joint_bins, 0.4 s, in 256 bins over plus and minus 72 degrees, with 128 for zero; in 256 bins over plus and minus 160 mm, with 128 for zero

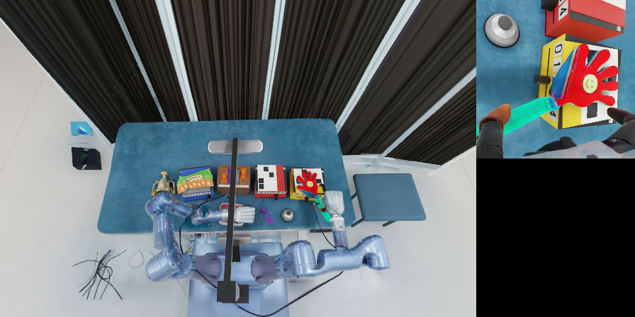R joints 4 -65 3 -95 -85 86 -6, 319 -410 180, 44 30 -85, 89 0 46, 102, tips -1 74 136, -7 165 134, -13 79 74, -29 84 66, -47 88 59. L joints -68 -98 -1 -85 92 31 52, 279 -37 30, 22 10 -97, -10 -99 -12, 2, tips -4 106 102, 14 114 129, 23 76 91, 36 81 75, 55 88 71. Camera -86 -26 1383, 46 1 -89, -1 -100 -2

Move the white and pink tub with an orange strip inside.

128 128 128 128 128 128 128 255 128 128 128 128 128 128 128 128 128 128 128 128 128 128 128 126 141 122 111 116 122 138 0 128 128 128 128 128 128 128 128 128 128 128 128 128 128 128
